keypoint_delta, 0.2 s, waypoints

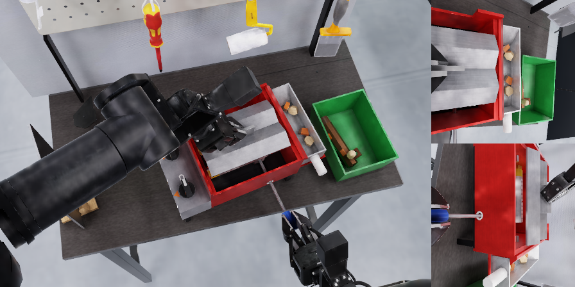R 152 875 199, -35 43 84, 92 -1 39, 17. L 40 781 353, 53 82 22, 39 0 -92, 6. Camera 953, 0 92 39, 100 0 0

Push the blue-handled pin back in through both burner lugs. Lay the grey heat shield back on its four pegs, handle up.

R496499508516500506485500493 L500500500497500505502500494
